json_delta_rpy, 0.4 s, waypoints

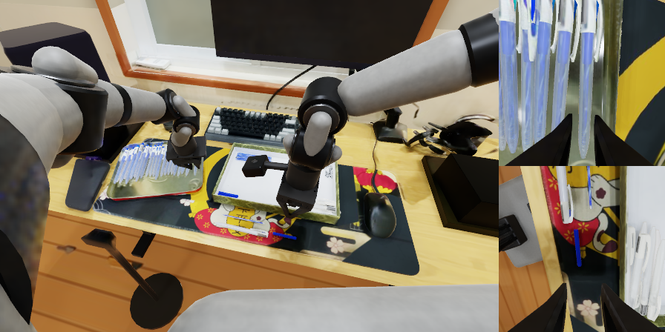R 357 -30 98, -4 8 -100, 94 -34 -7, 29. L 568 213 16, 21 -6 -98, 5 -100 7, 18. Base. Camera 66 61 530, 69 -1 -72, -2 -100 -1

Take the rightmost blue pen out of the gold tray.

{"right": {"position": {"x": 25.1, "y": -2.6, "z": 26.0}, "rotation": {"roll": 7.4, "pitch": 5.2, "yaw": -8.5}, "grip": 0.33}, "left": {"position": {"x": -1.2, "y": -0.5, "z": -1.9}, "rotation": {"roll": 0.0, "pitch": 0.1, "yaw": 0.1}, "grip": 0.21}}
